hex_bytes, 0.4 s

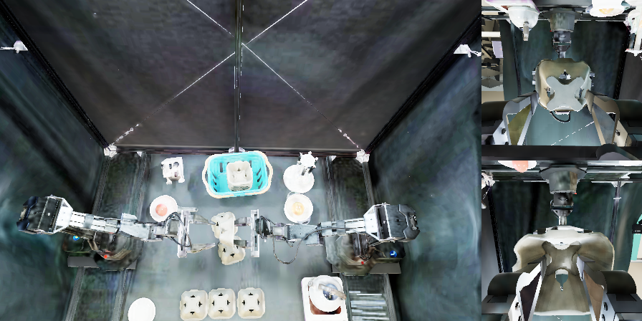R -22 1006 226, -100 5 2, -2 1 -100, 39. L -75 1011 223, 100 1 -2, 2 1 100, 60. Camera 1254, 2 90 44, 100 -2 0

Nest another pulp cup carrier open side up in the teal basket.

81C3DD6E49A8CCC632019ADE513528A06B916D7002
